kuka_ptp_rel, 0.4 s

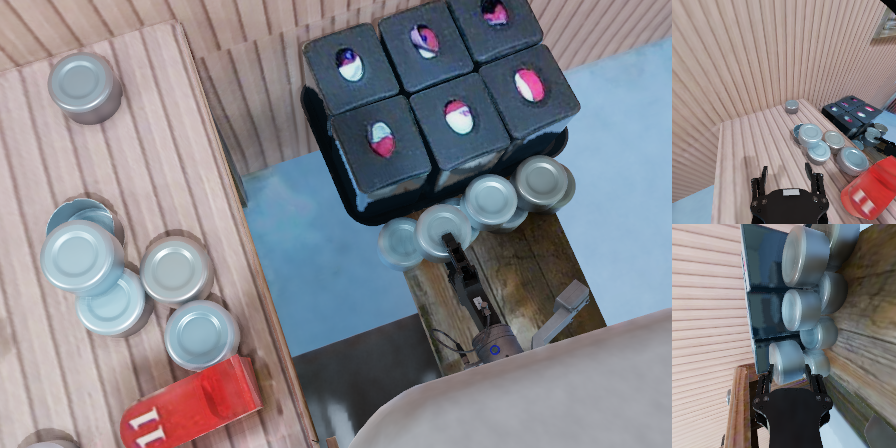R joints -26 3 -19 -56 102 -15 39, 265 -152 -161, 93 4 -37, -37 -1 -93, 56. L joints 44 16 -59 -120 -13 25 -68, 262 435 185, 77 -28 -57, -36 -93 -3, 70. Camera 128 73 862, 22 -8 -97, -32 -95 0

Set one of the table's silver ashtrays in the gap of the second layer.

R: PTP_REL {A1 6.82, A2 -0.58, A3 -2.99, A4 10.58, A5 4.50, A6 0.15, A7 4.21}
R: GRIP(15.3)
